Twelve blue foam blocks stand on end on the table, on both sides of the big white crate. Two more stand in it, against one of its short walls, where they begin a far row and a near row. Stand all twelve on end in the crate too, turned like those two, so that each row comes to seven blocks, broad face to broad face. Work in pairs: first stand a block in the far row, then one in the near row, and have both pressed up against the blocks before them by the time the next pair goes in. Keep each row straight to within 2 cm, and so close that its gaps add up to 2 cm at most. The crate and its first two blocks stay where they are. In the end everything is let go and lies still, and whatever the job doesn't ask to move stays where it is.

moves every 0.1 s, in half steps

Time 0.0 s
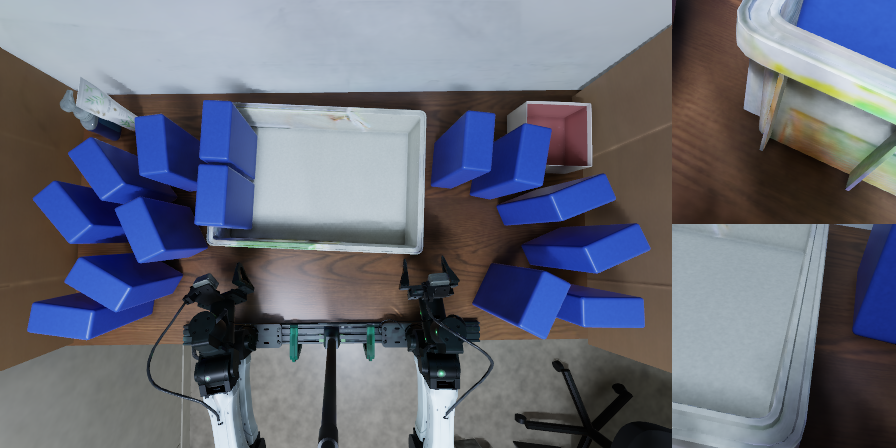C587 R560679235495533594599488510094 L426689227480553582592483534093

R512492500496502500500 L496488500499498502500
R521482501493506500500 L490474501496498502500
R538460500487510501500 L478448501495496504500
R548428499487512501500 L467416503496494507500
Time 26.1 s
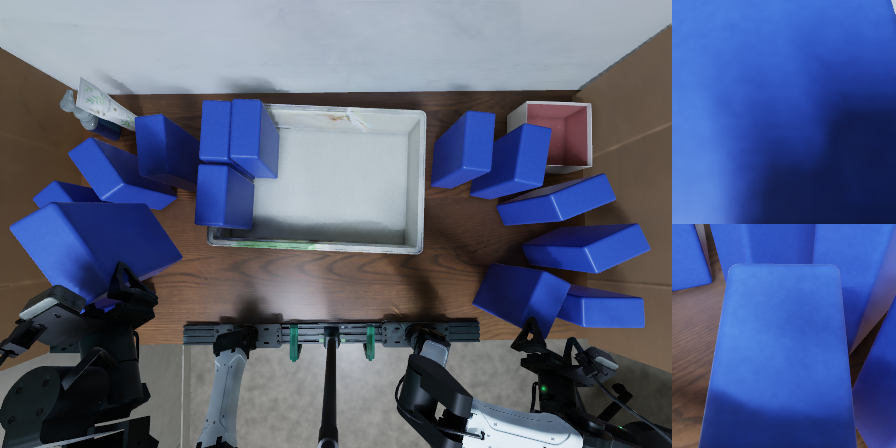C587 R621652199537554576589501455094 L411607234452541578586504551067

L560430521512518503490
L563436521513520501490
L564442522512520500490
L567450521510520499490
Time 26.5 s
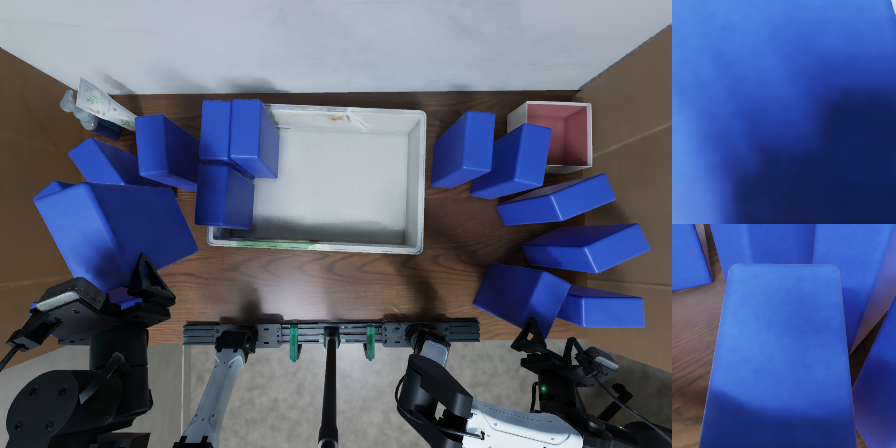C587 R621652199537554576589501455094 L422602239464540584593505537067

L568454524508520498490
L569462522508518498490
L569464522508518498490
L570472521506516499490
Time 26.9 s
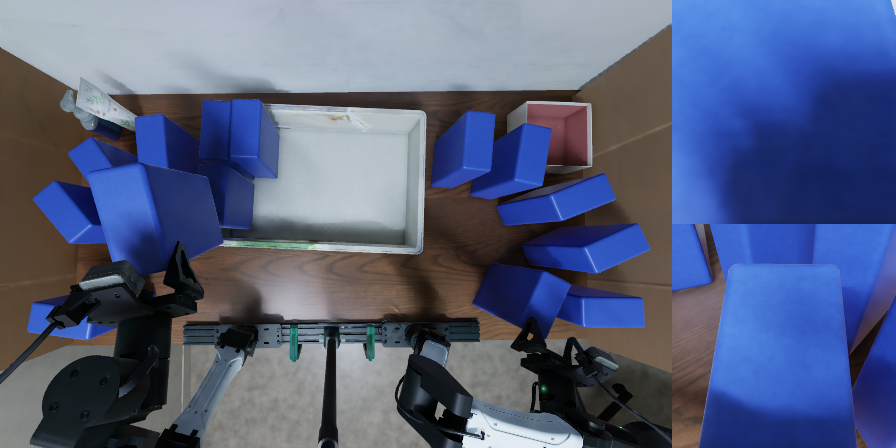C587 R621652199537554576589501455094 L438600245480541589598507519067

L570476521504514498490
L568482519504514498490
L565490520504512498490
L559506523503510499490
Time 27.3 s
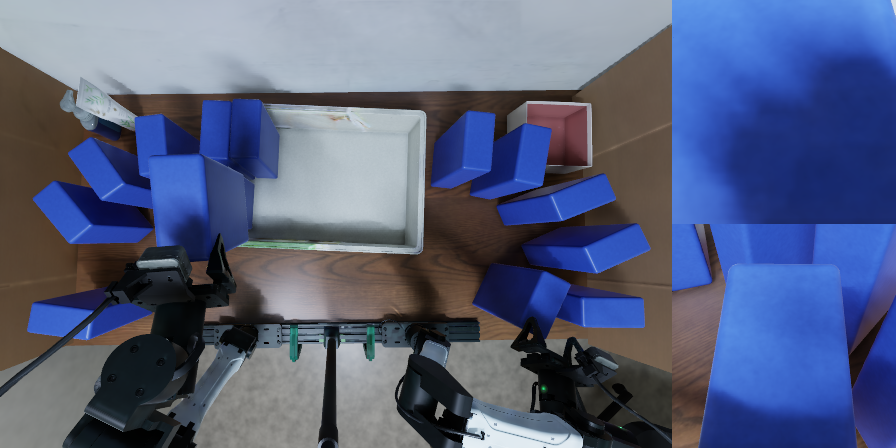C587 R621652199537554576589501455094 L449601248490544589599509507067

L555516525503508499490
L545540526499504502490
L539560527492502505490
L531570529492500505490
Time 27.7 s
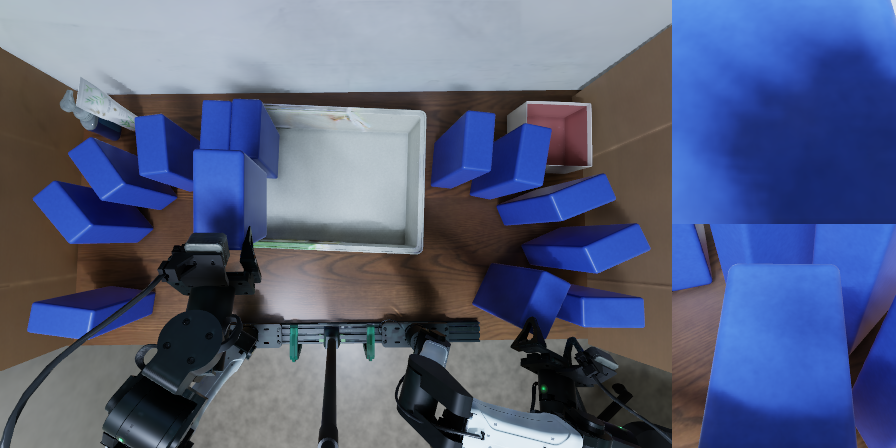C587 R621652199537554576589501455094 L459610253495547588599512499067

L525570528493500503490
L518572523495498504490
L513572520495498504490
L511570516498498503490
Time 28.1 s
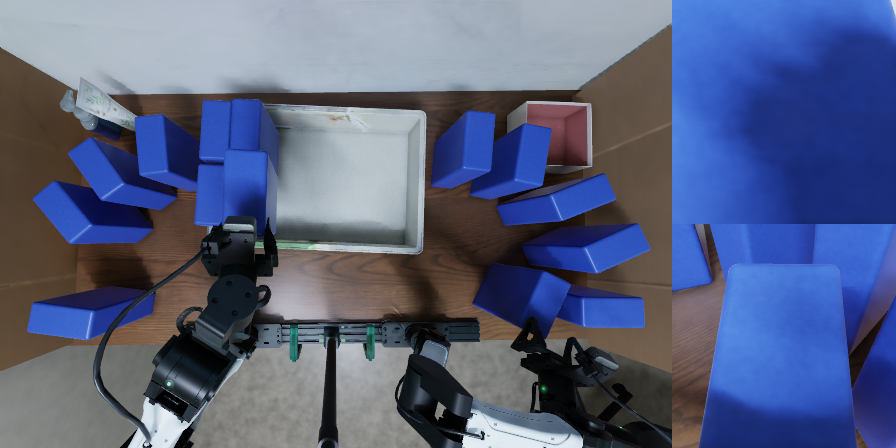C587 R621652199537554576589501455094 L462623257494551586599515498067

L506568516499498502490
L502566511501498503490
L497564508501498503490
L494564506
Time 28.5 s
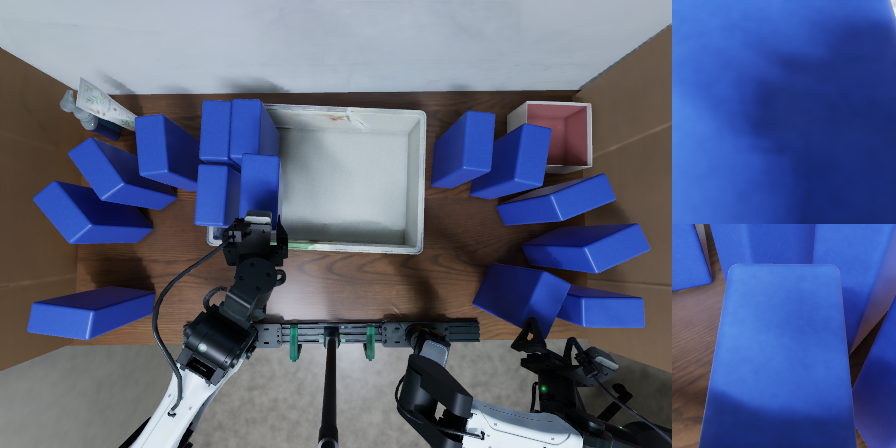C587 R621652199537554576589501455094 L464639260493554584598517497067

L492562505502498504490
L493538500
L488530500
L489522502507496500490
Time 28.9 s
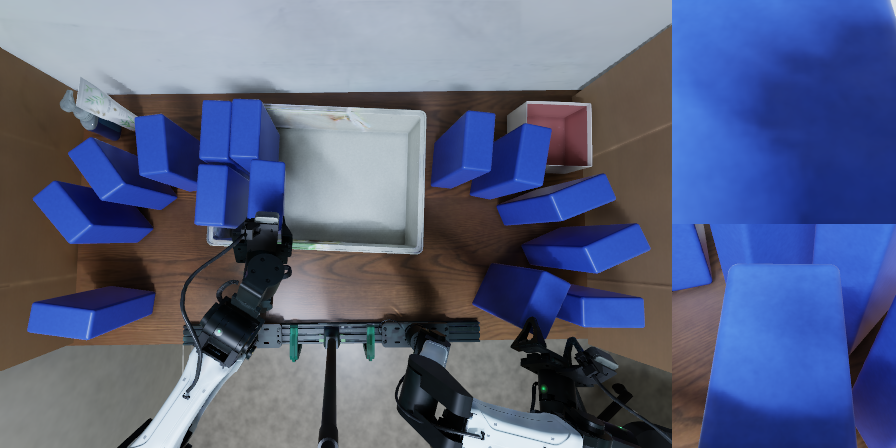C587 R621652199537554576589501455094 L464649260493555583598519496067

L486524503504496500490
L486516503503496502490
L486508503504494500490
L488504504506496499490
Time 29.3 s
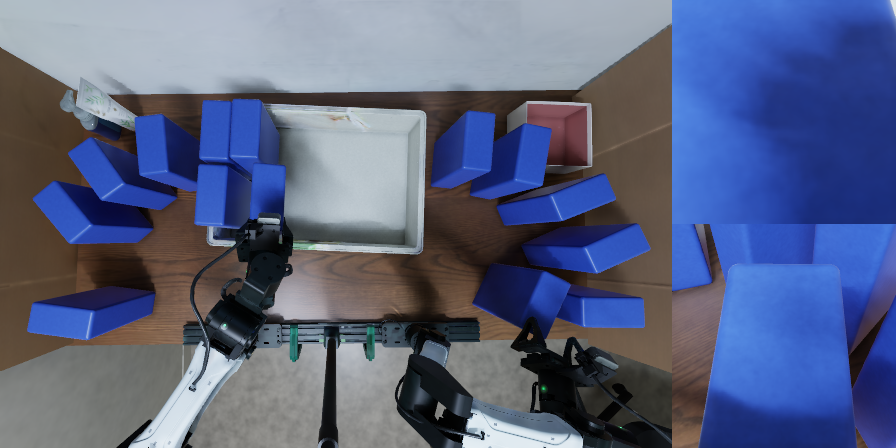C587 R621652199537554576589501455094 L463654260492555583598520496067

L486504503506494499490
L486504503506494499490
L487500501507496500490
L486498503507496500490
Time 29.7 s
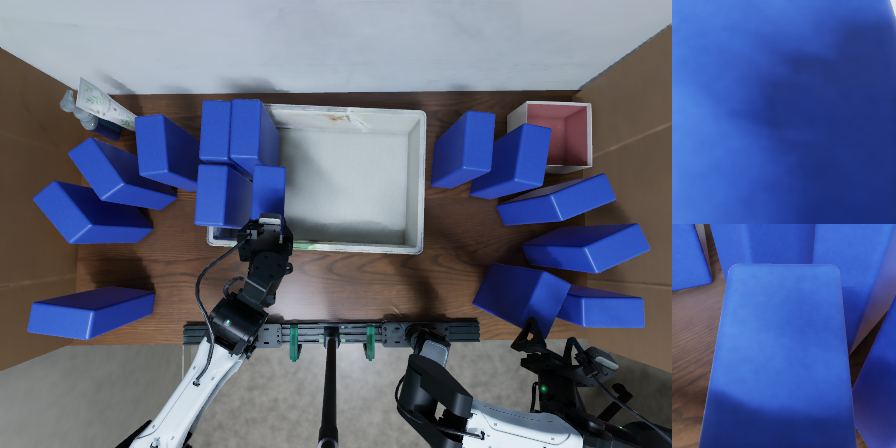C587 R621652199537554576589501455094 L463658260492556583598521496067

L486498503506494499490
L486494503506494499490
L488490504506496499490
L490486505506496499490
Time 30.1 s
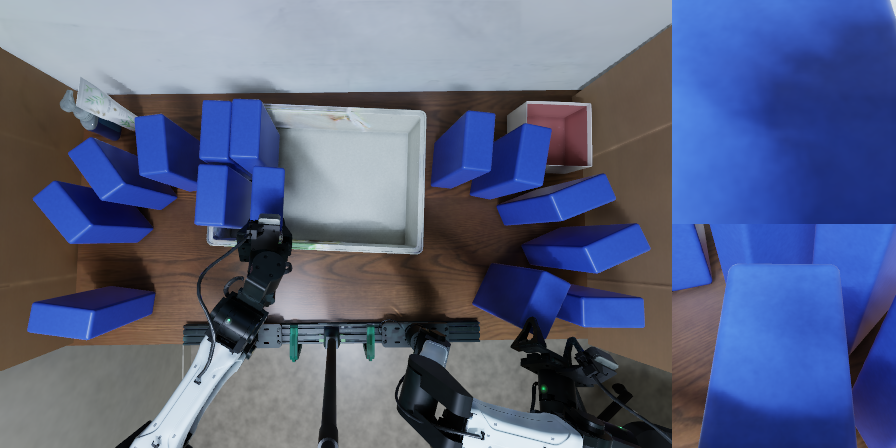C587 R621652199537554576589501455094 L462660260491556582598521496067

L492484505507496497490
L493484503507496497490
L493484503507496497490
L493486503506496499490
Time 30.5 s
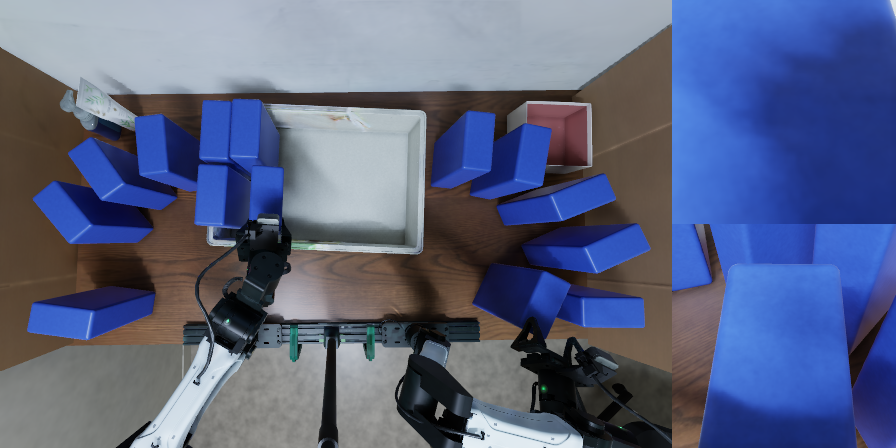C587 R621652199537554576589501455094 L462659260491555583598521497067

L493490503
L494494501
L496496502
L497496501
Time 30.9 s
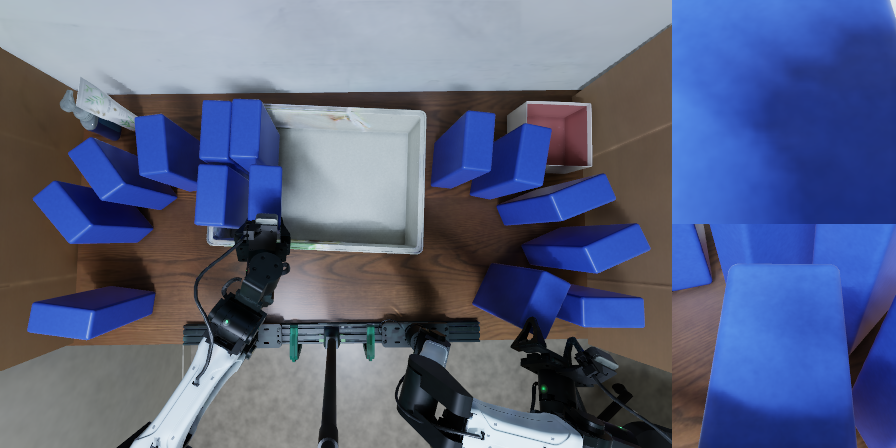C587 R621652199537554576589501455094 L461658260490554584598521498067

hold
hold
hold
hold
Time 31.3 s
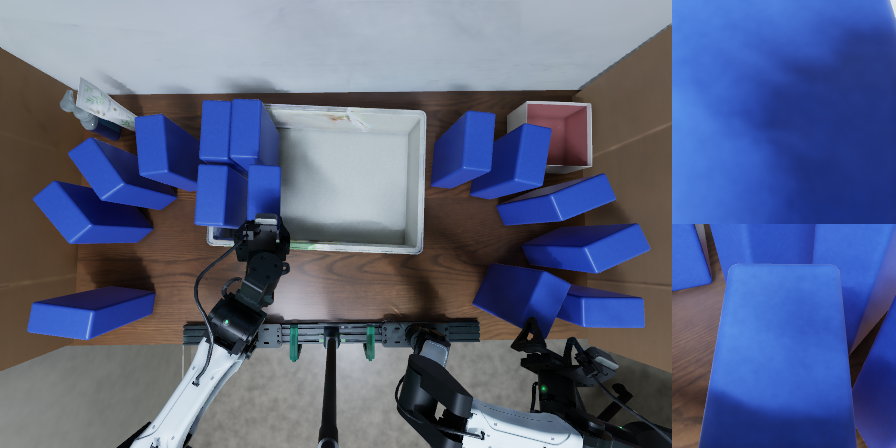C587 R621652199537554576589501455094 L461658260489554584598521499067

hold
R500514504 L493504503
R499526509 L485508505
R496554514 L476518508501502498490
R490574520500502507500 L474530507
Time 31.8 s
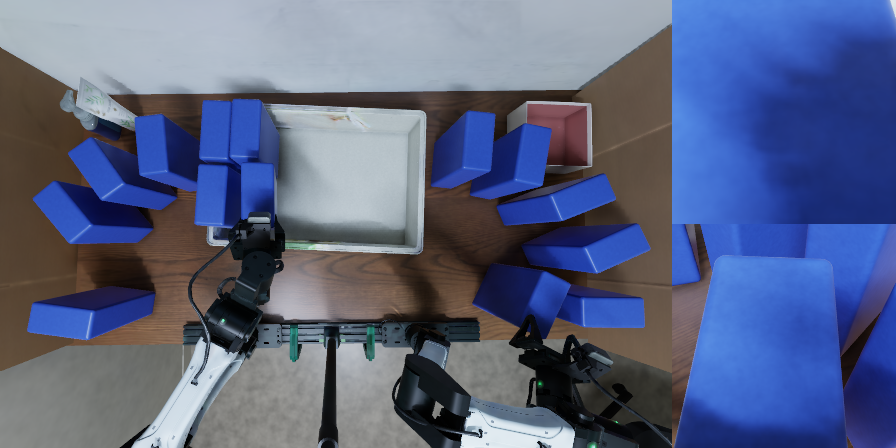C587 R622656200539553575590497456094 L457658262488551585598519503067

R488580516501502510500 L479538503497508501490
R488578511501504513500 L487540501496510500490
R490562508501504510500 L494538498494508501490
R490548505501502510500 L497536498493508503490
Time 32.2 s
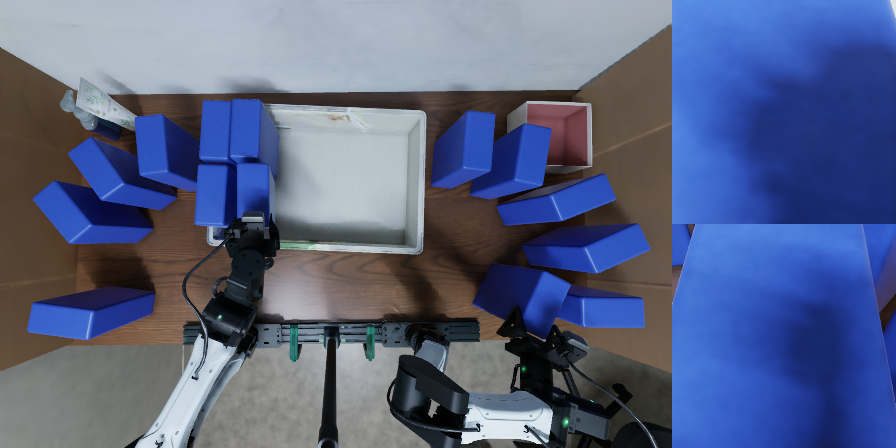C587 R622666201539553575589499455094 L454662262490551585598517501067

R489528502500502507486 L499532497495506504490
R492518502500500504486 L499528497495506504490
R493506503500500504469 L504522498495504504490
R493498503500500504475 L508516498495504504490
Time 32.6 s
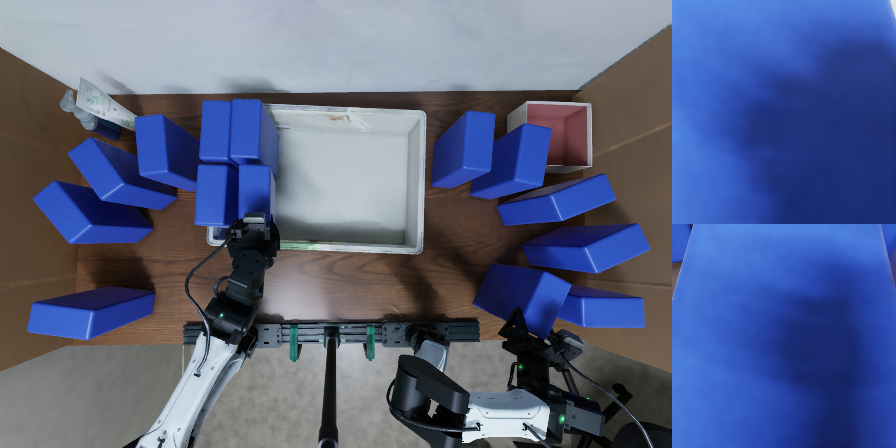C587 R621668202538553576589500455069 L454665262490551585598518501067

R494494501498500503486 L508514498496504502490
R494492501499500502489 L507514500
R496474502499500502489 L506514499
R499460502499500502489 L506514499
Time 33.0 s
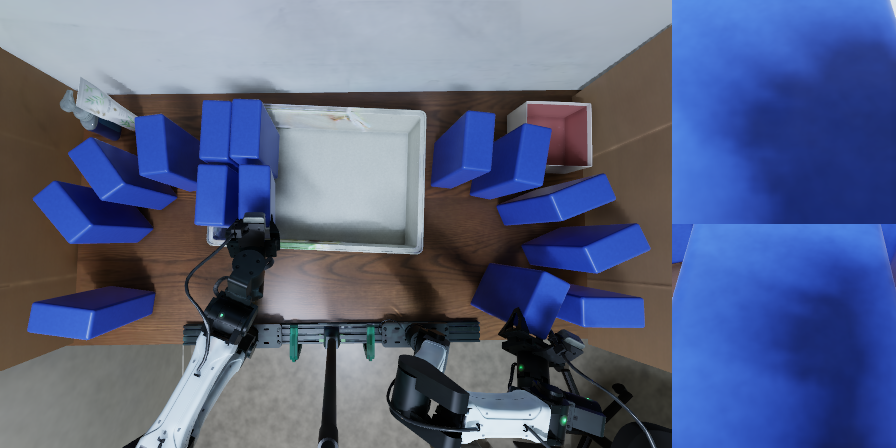C587 R620667202537555575589503454068 L454665262490551585598518501067

R499434509 L506514499
R499414516500500493490 L506514499
R491404530502498494490 L504514500
R481404538502496497490 L504512500
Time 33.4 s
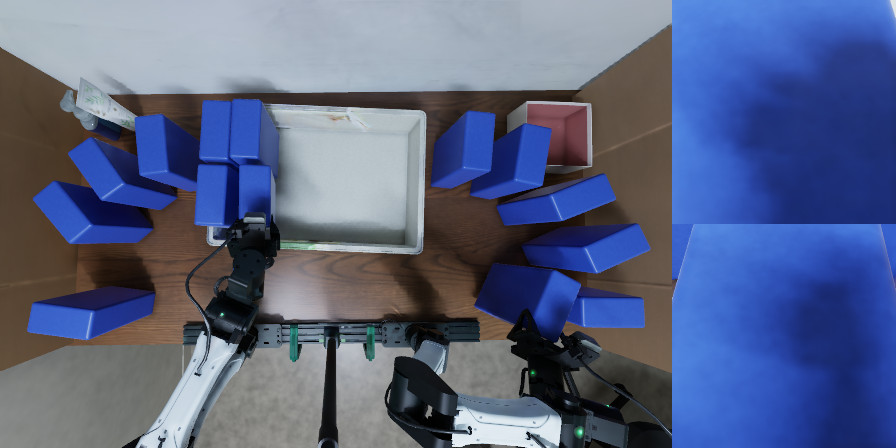C587 R619657204536556575589503455068 L454665262490552585598518500067

R471410546501496498490 L503508499496502502514
R466418547502496501490 L503502499498502503511
R456428550502496501490 L503496499499502502507
R453432551501496503490 L503492499
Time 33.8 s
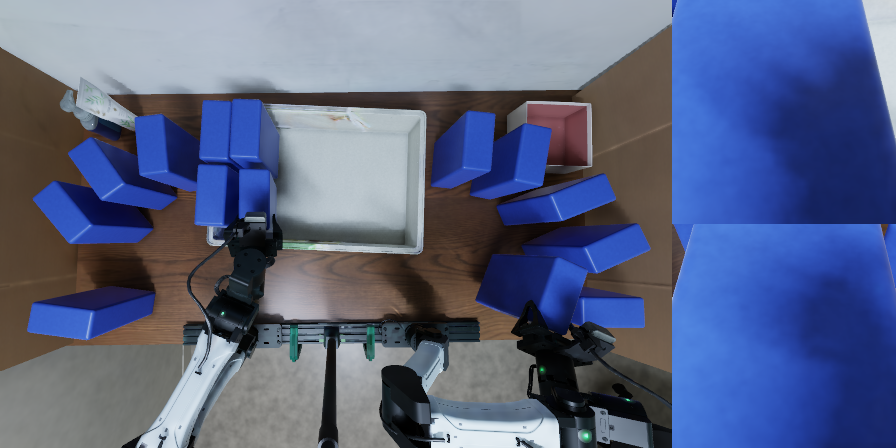C587 R613646212531557576592502461068 L454666262490552585598519500078

R450438553502494504490 L504482500
R448442552501494506490 L504470500
R446448551501494506490 L506448502
R445450550501496506490 L507428504
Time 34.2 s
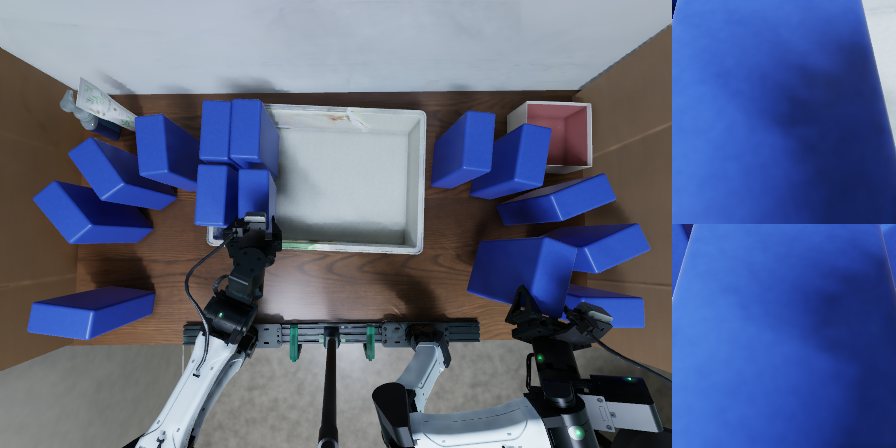C587 R604639222522559578595504469068 L454664262489555583598521499078

R445452550501496506490 L507422507507502497500
R446452548502496504490 L507420504508502495500
R448452548503498502490 L505412503506502494500
R448454548503498502490 L503404502505500496500
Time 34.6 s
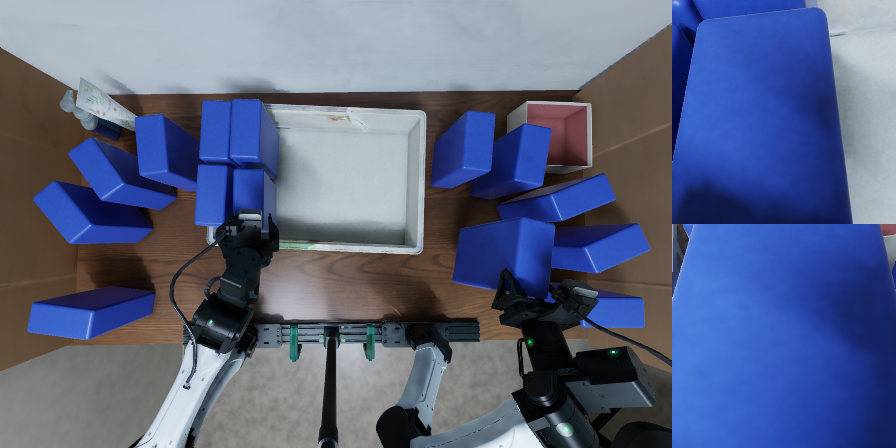C587 R593635232512560579598507479068 L454655262489555583598521499078

R449454546505500503490 L482404505509496494500
R451456547505500503490 L461416506507492493500
R453460548505500503490 L437444503503490492511
R453462551505502503490 L426454501503490492511
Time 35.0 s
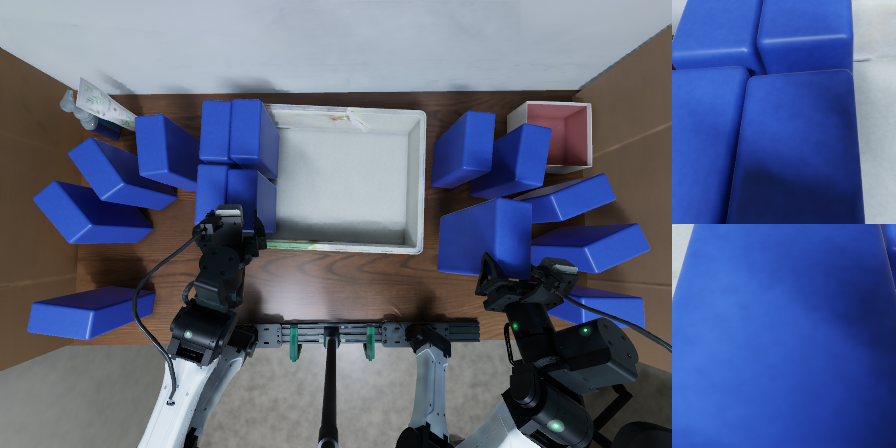C587 R581631241504561579599509488068 L446645263484553583598519506086

R453462548505502503490 L426464498503490492510
R453462548506504502490 L428468497503490492505
R455462549506504502490 L428474497503490492500
R453462551508504503490 L427476496504490490500
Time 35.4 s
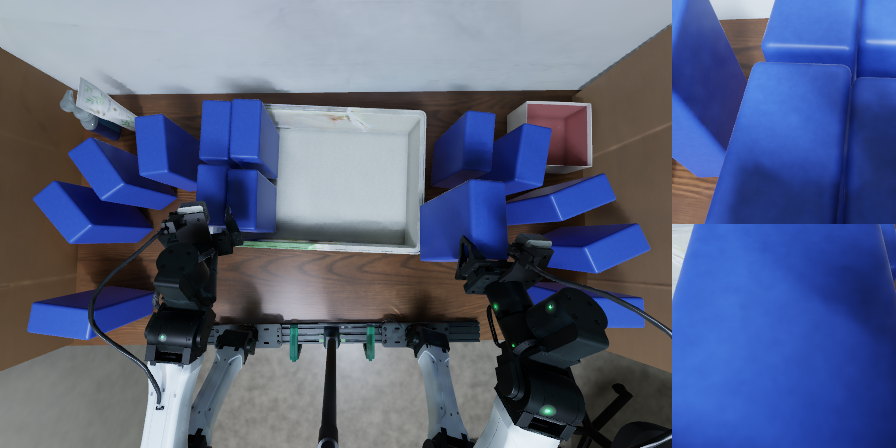C587 R570629249497562579599511495068 L431644263475554580597518518092

R453464551509506501490 L427478496504490490500
R451464552511506502490 L429478496504492490500
R449466551511508502490 L431478497505492492500
R451466552510508504490 L432480499505492492500
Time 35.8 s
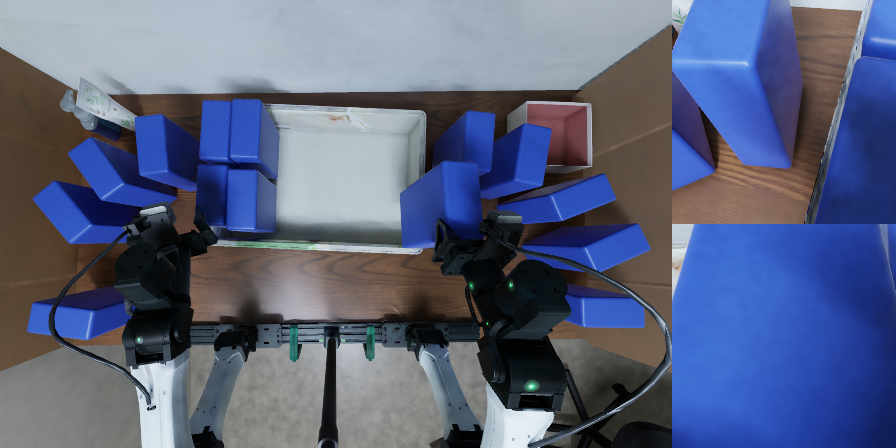C587 R558628258492561578599513500068 L416644261468556577595515528092

R449468551510508504490 L430484503504490493500
R448470552511508502490 L429486504504490493500
R446472551511508502490 L427488503504490493500
R446474551511508502490 L427486503507490493500
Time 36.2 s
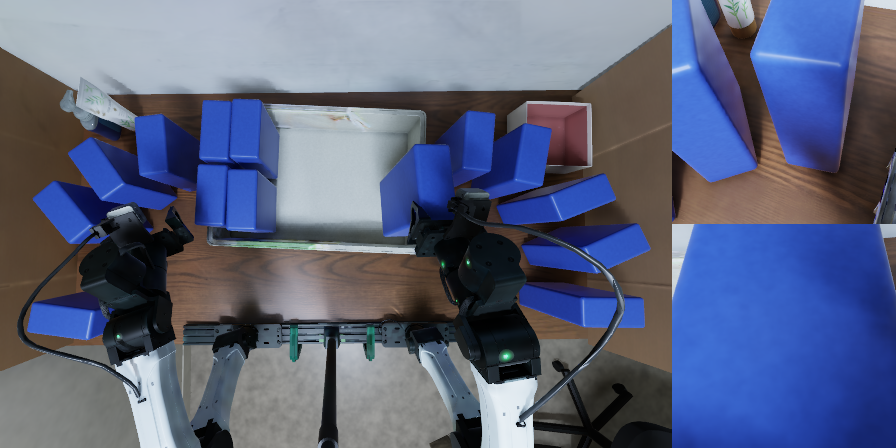C587 R547628265489562578599514503068 L403645260462557573592513537092

R446474551510510504490 L427486503507492493500
R446476551511510505490 L427486503507492493500
R445476550511510505490 L427486503507492493500
R445478550512510503490 L427486503508492495500
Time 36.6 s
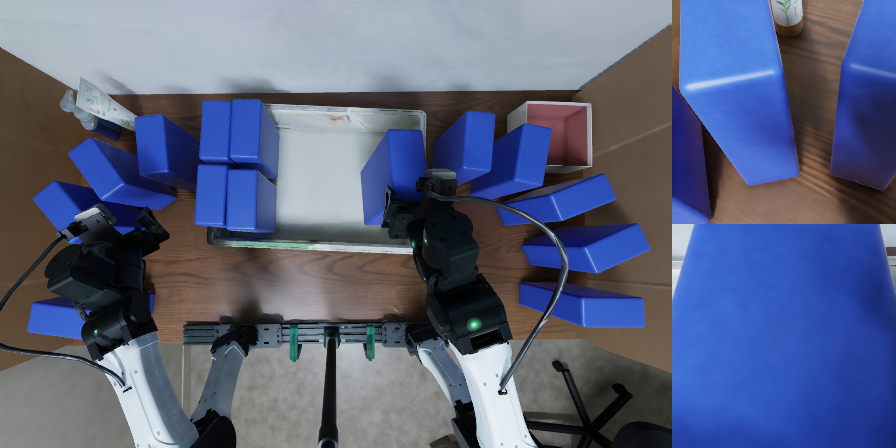C587 R534630274487562578599515505068 L388646259456557569587510547092

R442480551512510503490 L425488502508492495500
R442482551512510503490 L423488501508492495500
R443484549511510505490 L422490503509492494500
R443484549513510506490 L422490503509492494500
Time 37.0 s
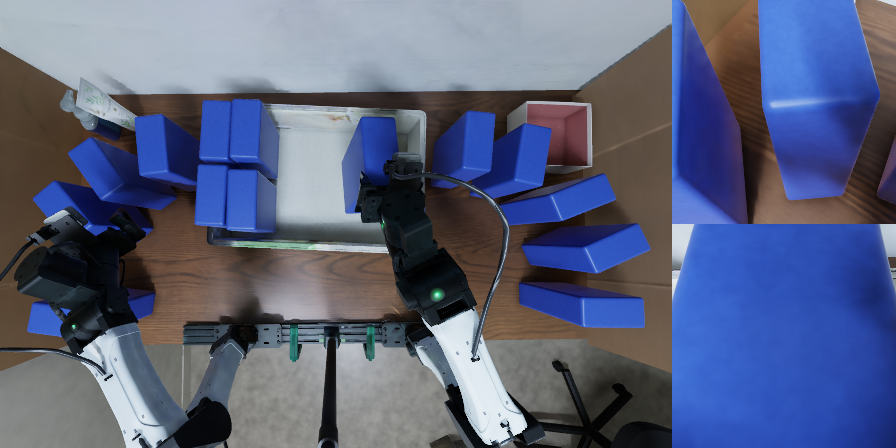C587 R522634281486561578599516506068 L373648257451557566583508555092

R442484551513510506490 L423492501509492494500
R440486550513512506490 L422492500509492496500
R438490549513512506490 L422494500509492496500
R440492547514512504490 L422496500509492496500
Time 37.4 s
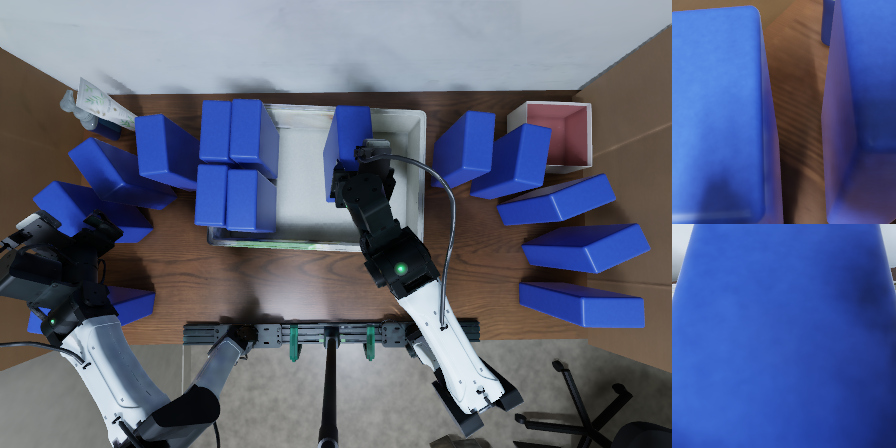C587 R510638288485560578598517506068 L360650256446557563578505562092

R442494546512512503490 L429498500509494496500
R442496546512512503490 L435498502509494496500
R442500546513512506490 L450496504508496495500
R442504544513512506490 L459494505508498495500
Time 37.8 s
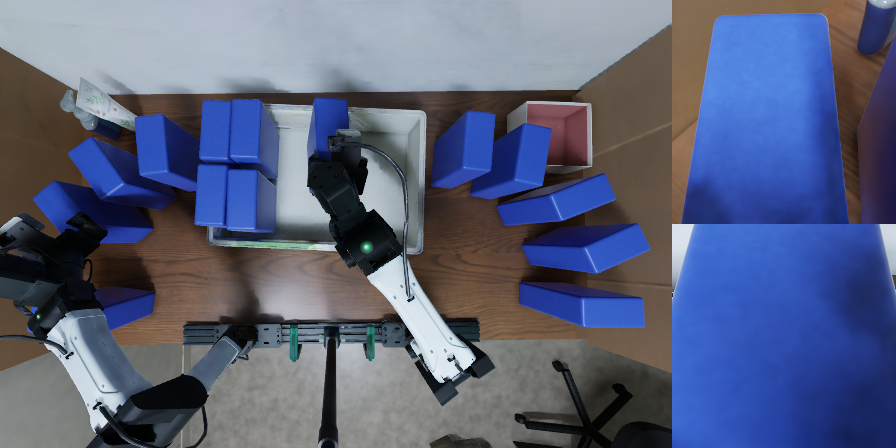C587 R500642294485559579598517505068 L350653255444557560575504566092

R444510540513512506490 L473488505508500498500
R445514538513512506490 L482486505508500498500
R451518533511512505490 L490484508508502498500
R458516528511512505490 L493484507508502498500
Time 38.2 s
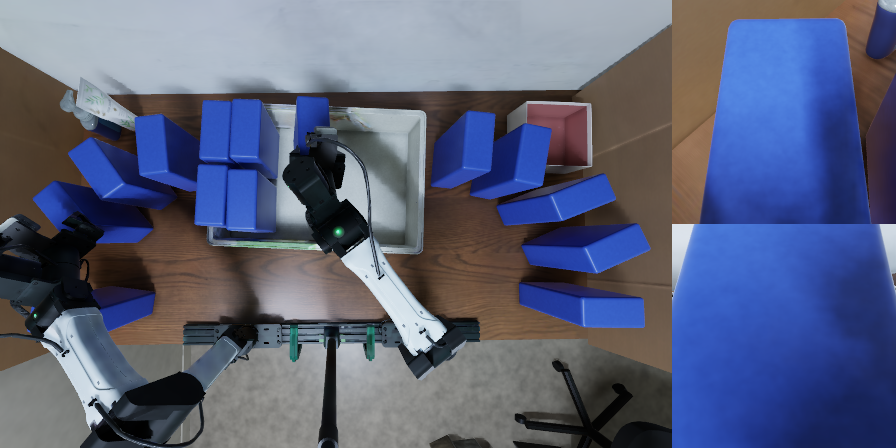C587 R489652300485559580598518504068 L348654255443556560574503567092

R468510525511512505490 L493484507507502497500
R474500522512512503490 L494486506507502497500
R484488518512510503490 L494486506507502497500
R486484515512510503490 L497490505505502496500
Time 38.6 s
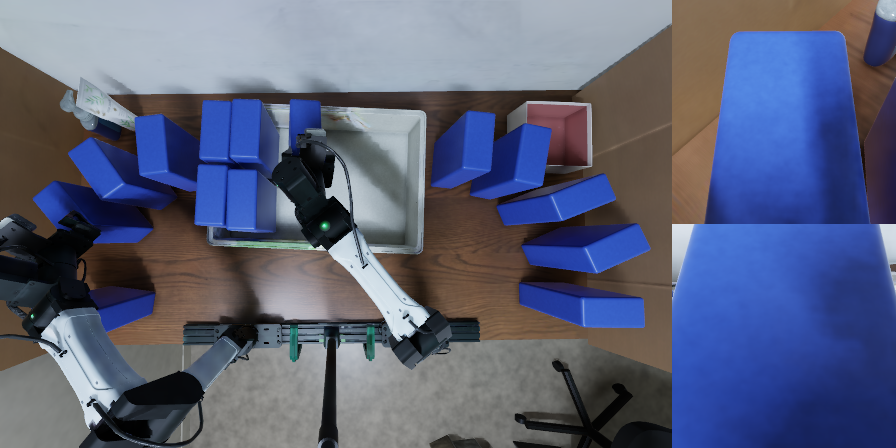C587 R485658302486558580598518504068 L347652255443555561574502567092

R490482512511510505490 L498494503
R490484512510510504490
R490488512510510504490
R490486512510508504490
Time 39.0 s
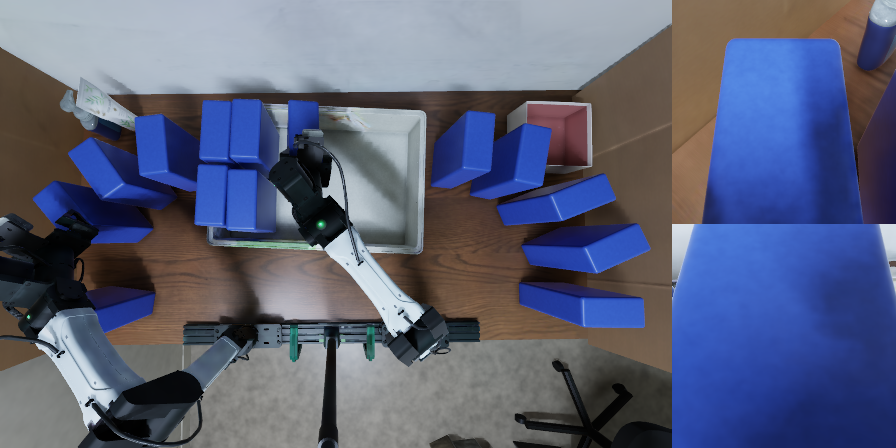C587 R483660302487558580598519503068 L347652256444555562575500566092

R491486511511508502490
R492486509511508502490
R495486508511508502490
R497488508509508501490
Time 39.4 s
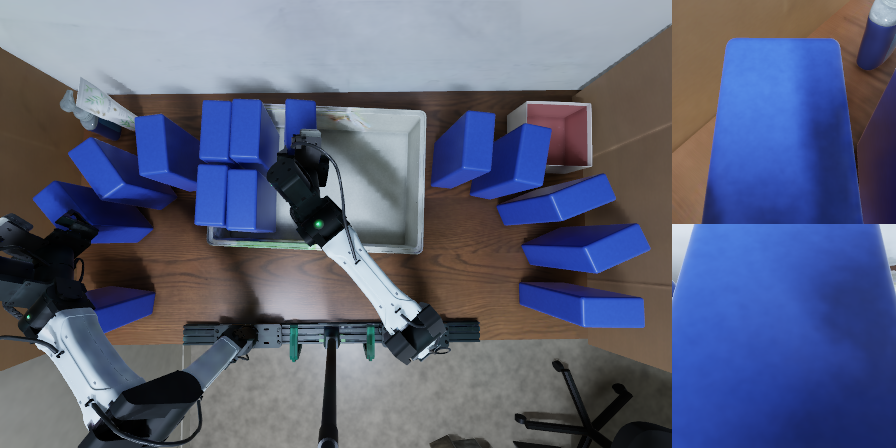C587 R482660303486557581598520503068 L347652256444555562575500566092

R501488506507508500490
R501490506506510499490
R501490506507508500490
R501488506507508500490
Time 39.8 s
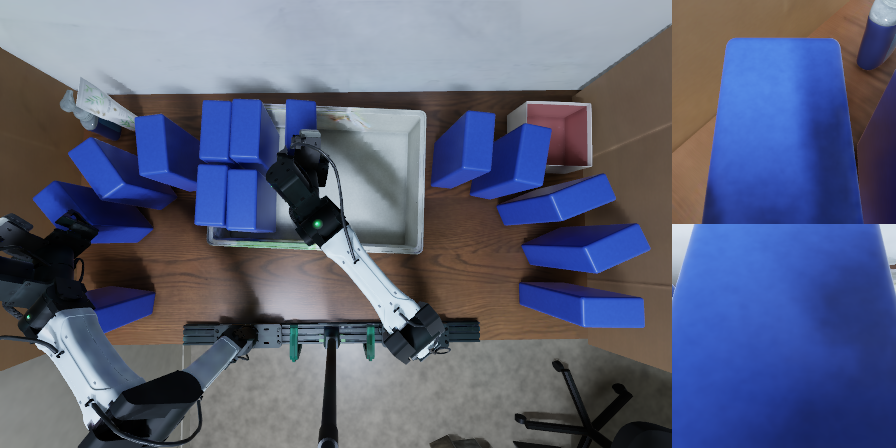C587 R482661303487557581598519502068 L347652255444555562575500566092

R501484506506506502490
R502488504504506500490
R501488503
R499490502
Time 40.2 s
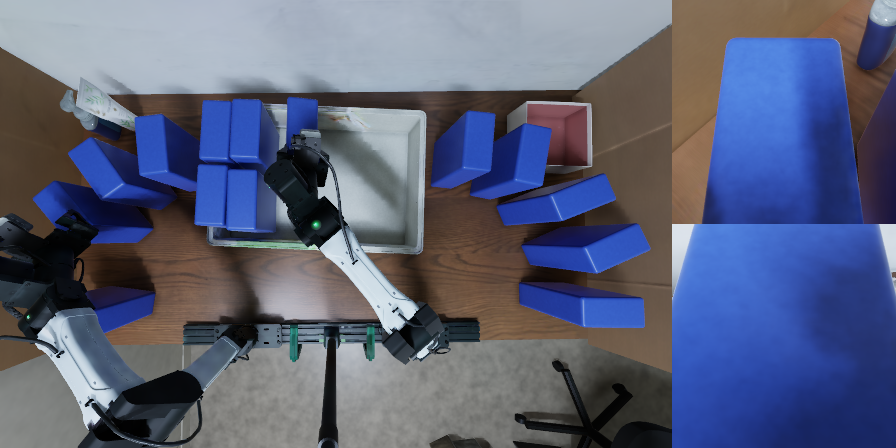C587 R482660303490555583598519500068 L347652255444555562575500566092

R499492502
R499496502
hold
hold
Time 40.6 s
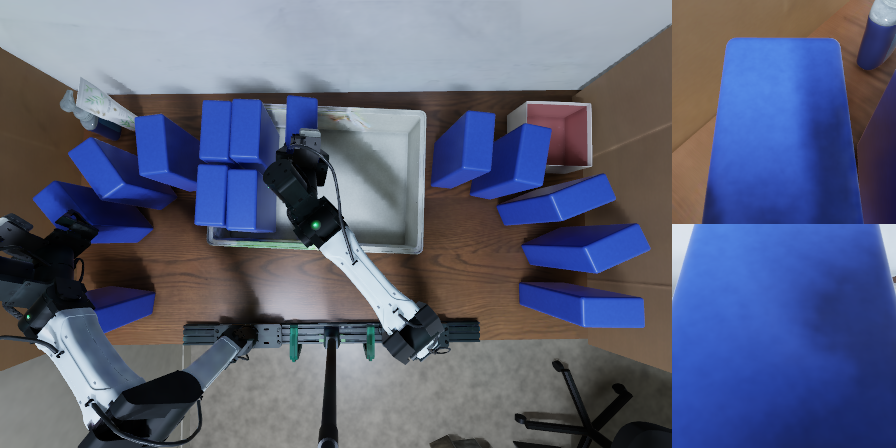C587 R482659303489554583598520500068 L347652255444555562575500566092

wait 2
R488502504 L499508502
R477502507501500503490 L495518504
R466510505 L493540507
R461518501 L493562507
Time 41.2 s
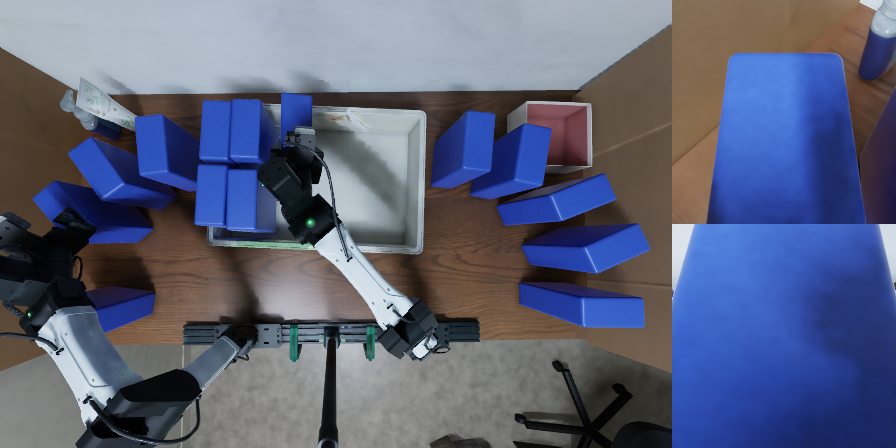C587 R478659305488553584598521500068 L345652257443552563575501566092

R469524500499500502490 L500588504
R481526500 L504602500494500494500
R487524499 L507594500494500494500
R489522495 L511584498494500494500
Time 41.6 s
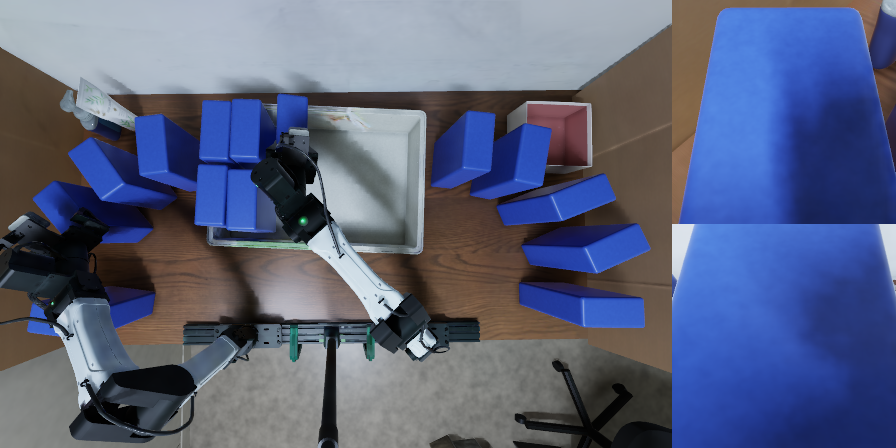C587 R476662306490553584598521499068 L343662258443552563575501566092

R494520494 L511566498494500494500
R498518492 L514556497494500494500
R498520492 L514542497496500495488
R498518492 L514534497496500495488
